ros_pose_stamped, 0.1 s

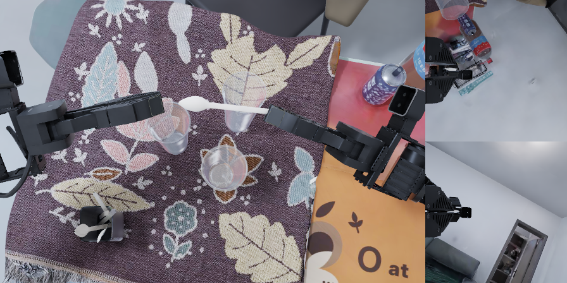R 413 -54 335, 7 94 33, 49 26 -83, 2. L 382 123 379, 43 -90 -7, -46 -28 84, 17. Camera 206 3 923, 24 5 -97, 19 -98 0
right_pose: {position: {x: 0.4132, y: -0.0542, z: 0.3345}, orientation: {x: -0.566, y: -0.117, z: -0.227, w: 0.784}}
right_gripper: {position: 0.0017}
left_pose: {position: {x: 0.3824, y: 0.1228, z: 0.3789}, orientation: {x: 0.731, y: -0.043, z: 0.329, w: 0.597}}
left_gripper: {position: 0.0174}

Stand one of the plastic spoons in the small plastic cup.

right_pose: {position: {x: 0.4094, y: -0.0581, z: 0.3333}, orientation: {x: -0.597, y: -0.149, z: -0.236, w: 0.752}}
right_gripper: {position: 0.0000}
left_pose: {position: {x: 0.3565, y: 0.1436, z: 0.3691}, orientation: {x: 0.765, y: -0.024, z: 0.313, w: 0.562}}
left_gripper: {position: 0.0182}
